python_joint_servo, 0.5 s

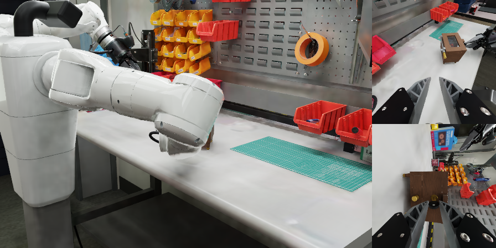R joints -18 -9 -18 -128 -22 10 -18, 449 -76 110, 73 67 -14, 11 9 99, 23. L joints 136 19 -147 -90 -61 38 -61, 488 237 222, 34 -58 -74, -86 -51 0, 18. Camera -434 -978 471, 67 69 -28, 72 -70 0
right.servo_j([-0.307, -0.162, -0.311, -2.227, -0.386, 0.173, -0.311])
right.gripper.move(0.023)
left.servo_j([2.366, 0.325, -2.560, -1.567, -1.071, 0.663, -1.073])
left.gripper.move(0.018)

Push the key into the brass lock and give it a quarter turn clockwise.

right.servo_j([-0.301, -0.164, -0.306, -2.220, -0.380, 0.166, -0.306])
right.gripper.move(0.000)
